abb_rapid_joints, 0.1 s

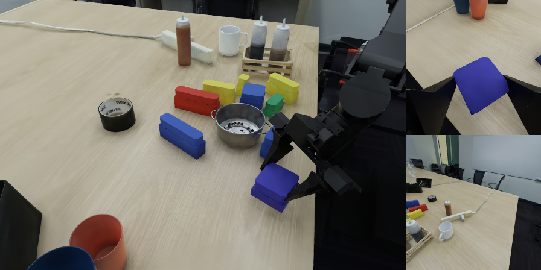R joints 25 146 121 -22 22 23, 606 211 80, 72 -8 -69, -12 -99 0, 65. Camera 869 414 458, -36 -66 -66, -88 48 0
MoveAbsJ [25.1,146.4,120.6,-22.1,22.3,23.3], vmax, fine, tool0;
g_MoveTo 65.1;

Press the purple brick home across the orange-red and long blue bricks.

MoveAbsJ [23.9,144.0,118.5,-22.0,21.6,21.8], vmax, fine, tool0;
g_MoveTo 24.2;
